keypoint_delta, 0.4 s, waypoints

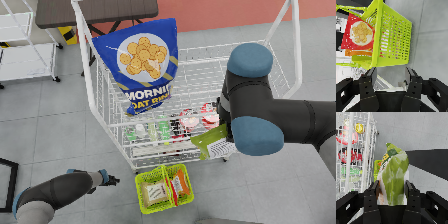R 176 597 219, 9 99 -11, 28 -13 -95, 42. L -329 1452 176, 84 53 -7, -53 81 -23, 50. Camera 1651, 0 91 42, 100 -1 0

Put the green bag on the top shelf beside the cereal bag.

R511450568501501504490500492 L500500500502496501498504499
